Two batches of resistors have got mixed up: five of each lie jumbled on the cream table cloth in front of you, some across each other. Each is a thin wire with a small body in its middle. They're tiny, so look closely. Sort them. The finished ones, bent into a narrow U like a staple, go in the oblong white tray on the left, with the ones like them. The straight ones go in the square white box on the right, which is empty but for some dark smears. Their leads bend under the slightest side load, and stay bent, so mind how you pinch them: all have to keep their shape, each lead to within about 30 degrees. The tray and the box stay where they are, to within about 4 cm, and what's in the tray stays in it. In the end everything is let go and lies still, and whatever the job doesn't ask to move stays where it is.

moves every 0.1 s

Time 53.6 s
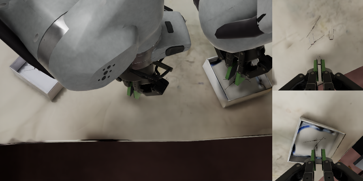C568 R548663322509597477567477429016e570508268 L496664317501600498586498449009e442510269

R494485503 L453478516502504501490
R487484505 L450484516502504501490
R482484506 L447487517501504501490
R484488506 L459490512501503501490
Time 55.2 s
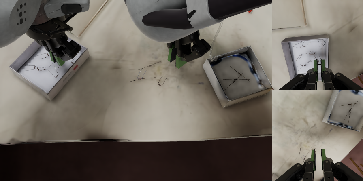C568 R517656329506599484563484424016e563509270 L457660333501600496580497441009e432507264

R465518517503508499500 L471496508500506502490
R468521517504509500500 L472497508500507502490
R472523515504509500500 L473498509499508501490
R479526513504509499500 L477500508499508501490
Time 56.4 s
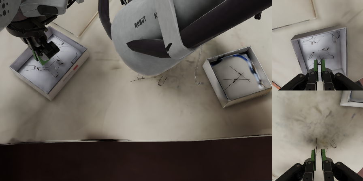C568 R506666333499600497545497411016e556513279 L448664335499600492571495430009e431508270

R501517503504506499500 L493508506501504501490
R501517503503504499500 L493506506501503500490
R500517503502502499500 L493504506501503500490
R500516504 L493502506
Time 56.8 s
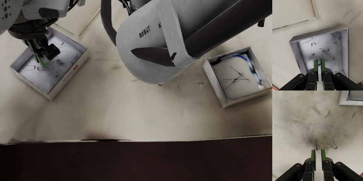C568 R506667333498600499542500409016e556513279 L448666335499600492571495430009e431509272

R500516504 L494500506501503500490
R500516504 L494500506501503500490
R500516504 L494500505
R500516504 L494500504
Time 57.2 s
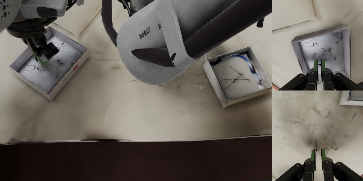C568 R506667333498600499541500409016e555513280 L447666336499600493570495429009e431509273

R500516504 L496501503
R500515503 L498501501
R500515503
R499515503
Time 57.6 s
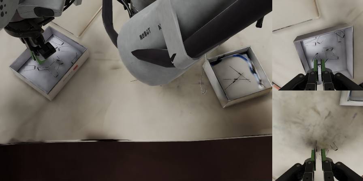C568 R506668333498600499541500409016e555514280 L446666336499600493569496428009e431509273

R499515504
R499514503
R498510503
R498506504
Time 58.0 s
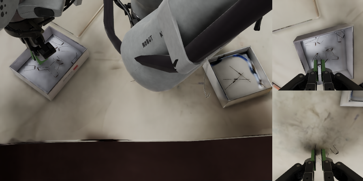C568 R507671333499600499541500409016e554515282 L446666336499600493569496428009e431509273

R497503505
R497502504
R498502503
R499501501
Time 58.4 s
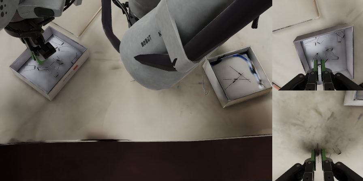C568 R506672334500600500541500409016e553515283 L446666336499600493569496428009e431509273

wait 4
R501501499
R500502500
R500503500
R500504500
R499505501
R500500500
hold
hold
hold
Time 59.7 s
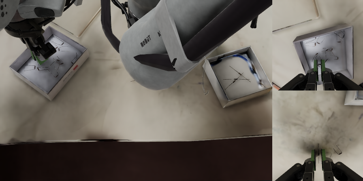C568 R506672334500600500541500409016e553515284 L446666336499600493569496428009e431509273

R500501500500500500485
R500501500500500500485
R500501500500500500485
hold
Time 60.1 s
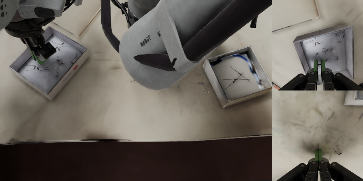C568 R506672334500600500541500409001e553516284 L446666336499600493569496428009e431509273

R500495500 L501499500500500500518
R500488500 L501499500500500500518
R503477499 L501499500500499500518
R507465498 L500499500500499500510
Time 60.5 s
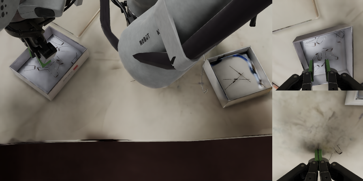C568 R505671335500600500541500409001e553515283 L446666336499600493569496427027e431509273

R521461494 L500494500
R534460490499500500500 L501489500
R539466487 L501487500
R547474483498500501500 L507483497
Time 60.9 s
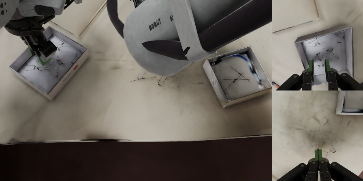C568 R512663335502600499540498409001e559511276 L446665337499600493569496427027e431509272

R550480480497500502500 L513480494
R553483479497499502500 L518478492
R541486482498499502500 L515482492
R540487483498499502500 L524485490
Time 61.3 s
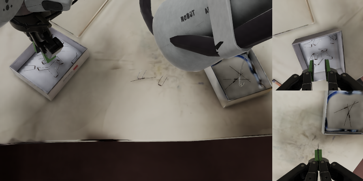C568 R525661332503600496540495409001e565509270 L451661336498600494568497427027e431508268

R540488481497500501500 L533489487500497499500
R540489482497500501500 L538491485499497499500
R538490483497500502500 L543493484499496500500
R534490485498499502500 L545493484499495500500
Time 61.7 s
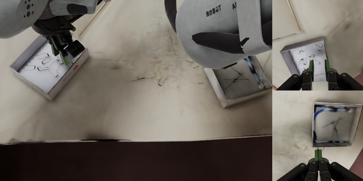C568 R535661329505600492540491409001e568508267 L462660333498600495569498428027e433508266

R531491485498499502500 L546493485500495499500
R523491487 L535494488499496499500
R521491488498499502500 L535497488499496499500
R520491489498499502500 L537500488499495499500
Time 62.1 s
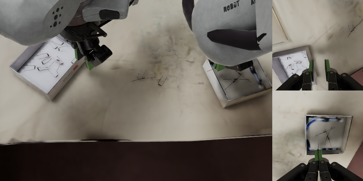C568 R541660327505599490539488409001e570507265 L474658330498600496571499430027e435508265

R521491489497499501500 L543502487499494499500
R517491490 L535503489498495499500
R518492490498498501500 L537506490498495499500
R519492490498498501500 L539509490498494499500
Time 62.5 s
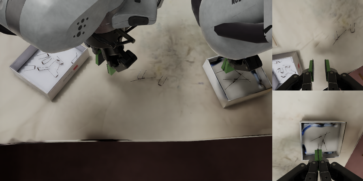C568 R545661326506599486539485409001e571507265 L484658327498600497574499433027e437508265

R517492491498498501500 L531509493498495499500
R517493492498498501500 L531510493499495499500
R517494492498498501500 L529510495499495500500
R516497492497497500500 L525513496500495500500
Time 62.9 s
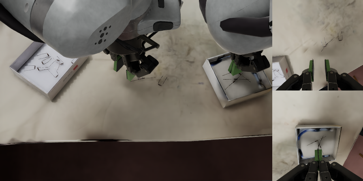C568 R549661325506598483538482409001e572507265 L493659325499600497578499437027e440509268

R515499493496497500500 L523515497500495500500
R512501494496497500500 L517518499500494500500
R510504496495498500500 L512520500500494500500
R508506498495498500500 L508520501501494500500
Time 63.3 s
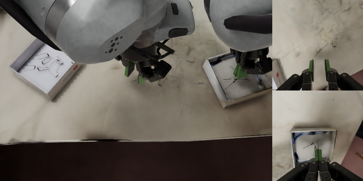C568 R551661323507598479538478410001e572507266 L498663324499600498581499441027e443511273

R506508500495498500500 L505519502501494499500
R505509501496498500500 L502517502501494499500
R504509502497498500500 L500515503501494500500
R504506501 L499512503501494500500
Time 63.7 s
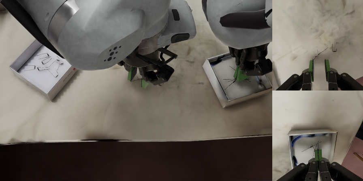C568 R551664323509597476538475411001e570508269 L499667324500600499584499446027e445512277

R504503502 L499511503501494500500
R503500502 L500510502501495500500
R503499502 L499509502501495500500
R503499501 L499509502501497500500
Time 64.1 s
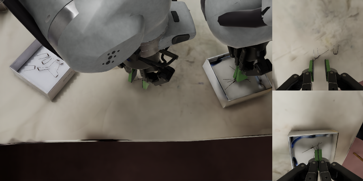C568 R551665323509597476538474411001e570508271 L499668324500600500587500450027e445513278

R504499501 L498509502
R503499501 L498508502
R502499500 L498508501
L498507501
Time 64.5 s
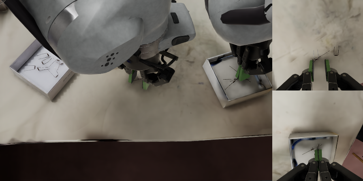C568 R553665324508597475539474412001e570508271 L499669324500600500587500451027e446513279

R498499499 L498507501
R498499499 L498507502
R499499499 L498507502
L498507502
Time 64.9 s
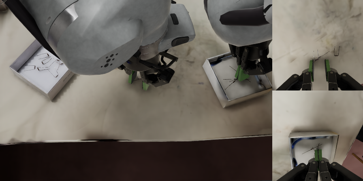C568 R552665323509597475540474412001e570508271 L499670324500600500587500451027e446514279

L498507502
L499506502
L499506502
L499506502
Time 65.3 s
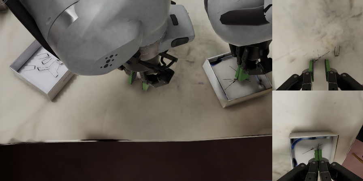C568 R552665323509597475540474412001e570508271 L499670324500600500587500451027e446514280

L499506502
L499505502
L500504501
hold
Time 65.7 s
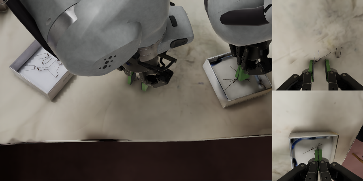C568 R552665323509597475540474412001e570508271 L499672324500600500587500451027e447514281

hold
hold
R499499499501500500515 L500501501499500500473
R499499499501500500515 L500501500499500500473
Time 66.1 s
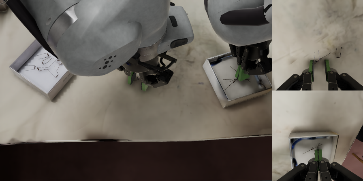C568 R552665323509597475540474412001e570508271 L499672324500600500587500451027e447514281

R499499499501500500514 L500501500499500500473
L502502497499501500487
L503496496499501500490
L503490496499501500490
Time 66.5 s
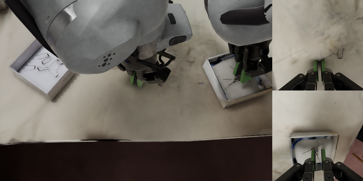C568 R552664324508597476540474412016e570508271 L498671325500600501588500452009e447514280

L500479497499501500490
L497468498
L482463500
L465461503499503500490
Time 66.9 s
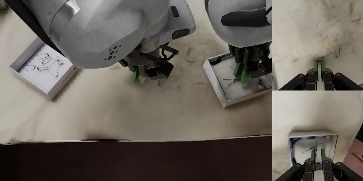C568 R552664323508597476540475412016e570508270 L499667326500600500588500452009e445513278

L461467503
L453474501499503501490
L449480499499503501490
L446483499499504501490
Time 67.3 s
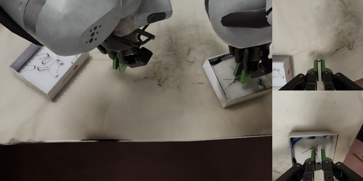C568 R552664323508597476540475412016e570508270 L488662330500600499586500450009e440510271

L443485500499504500490
L442486501499504500490
L443487500498504500490
L444489500498504500490
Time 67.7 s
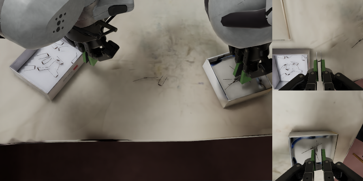C568 R552664323508597476540475412016e570508270 L472661333499600499585500447009e436508269

L445490500498504499490
L458491497498504499490
L462492495498504499490
L465492495498505499490
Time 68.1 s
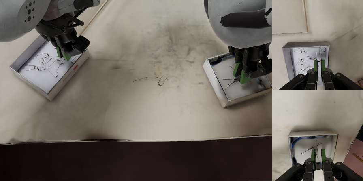C568 R552664323508597476540475412016e570508270 L460661336499600497583500444009e433508268

L467492494498505499490
L468492495498506499490
L471492494498506499490
L475492493498506500490
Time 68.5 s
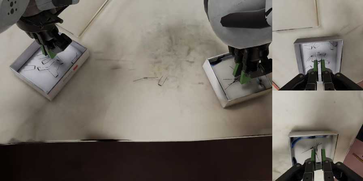C568 R552664323508597476540475412016e570508270 L452662337499600496580499441009e431508269

L479494492498506500490
L481496492498507500490
L484499492498507500490
L486501492497507500490
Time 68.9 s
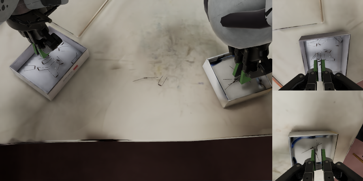C568 R552664323508597476540475412016e570508270 L448662338499600495578498437009e430508269

L489504491497507500490
L491506492497508500490
L493507492497507500490
L494507494497506500490
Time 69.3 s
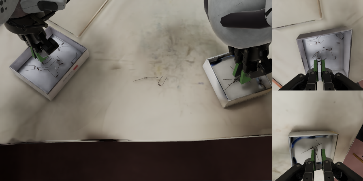C568 R552664323508597476540475412016e570508270 L447664336498600493575497433009e431508271

L495506497498505500490
L495505499499504499490
L496503500500503499490
L495501500
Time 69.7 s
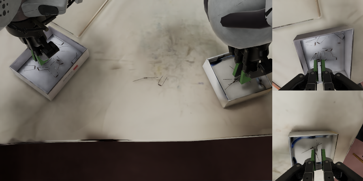C568 R552664323508597476540475412016e570508270 L447666336498600492573496432009e431509273

L496499499
L496497499
L496497499
L496497499
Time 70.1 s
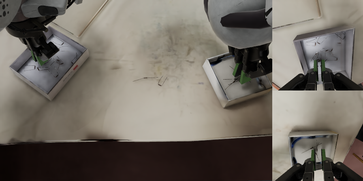C568 R552664323508597476540475412016e570508270 L446666336498600492573496432009e431509274

L497497499
L498497499
L500497498
L502497498
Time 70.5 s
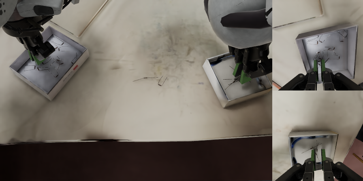C568 R552664323508597476540475412016e570508270 L445666336498600492572496431009e431509274

L503497497
L502497498
L501497498
L500497498
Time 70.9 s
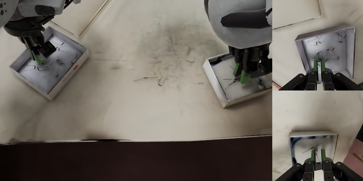C568 R552664323508597476540475412016e570508270 L446666336498600492571496430009e431509273

L500498497
L500499496
L500500496
L500500497
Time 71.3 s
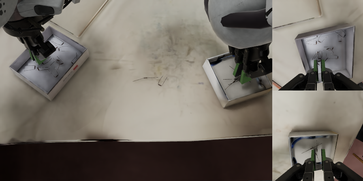C568 R552664323508597476540475412016e570508270 L446666336498600492572496431009e431509272

hold
hold
hold
hold
R500494501 L500500500500500500515
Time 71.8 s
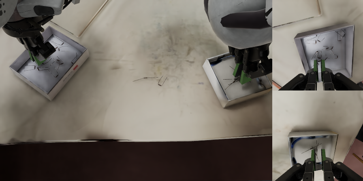C568 R552664323509597476540475412016e570508270 L445666336498600492572496431009e431509272

R500488501 L500500500500500500515
R490482502 L500500500500500500515
R480476502 L500500500500500500508
R466476503500501501500
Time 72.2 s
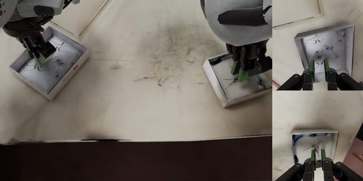C568 R550663324509597476540475412016e570508269 L445666336498600492572496431024e431509272

R455479502501502501500
R455483500
R452488499501503502500
R450491499501504503500
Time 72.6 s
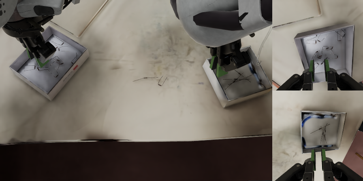C568 R540660325510597479539477411016e568508268 L445666336498600492572496431025e431509272

R447494500501505503500
R458496500500504503500
R457500501500504503500
R454504502500505503500
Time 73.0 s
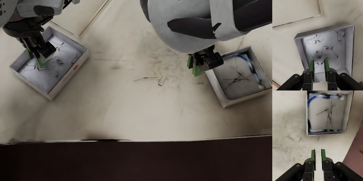C568 R527658325509598482537480409016e565508268 L445666336498600492572496431025e431509272

R452505503500505503500
R448506503501506503500
R447507503501506503500
R452507502502507503500
